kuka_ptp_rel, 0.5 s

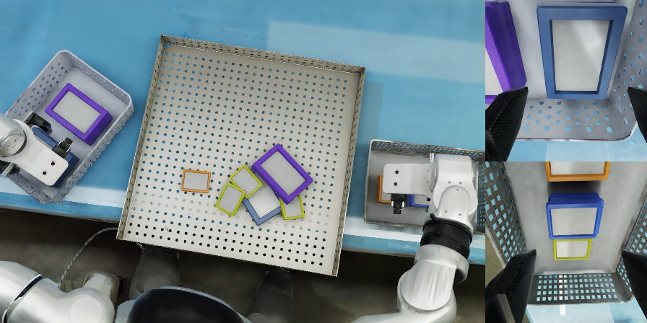R joints -84 -61 99 48 7 -11 65, 338 -327 80, 7 -20 -98, 99 15 4, 67. L joints -69 94 -90 24 4 -33 -54, 227 373 81, 5 13 -99, -93 38 0, 78. Camera 135 -35 966, 19 5 -98, 25 -97 0

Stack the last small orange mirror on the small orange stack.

R: PTP_REL {A1 -0.13, A2 -0.26, A3 -0.12, A4 -1.00, A5 -0.14, A6 0.14, A7 0.00}
R: GRIP(66.8)
L: GRIP(78.0)
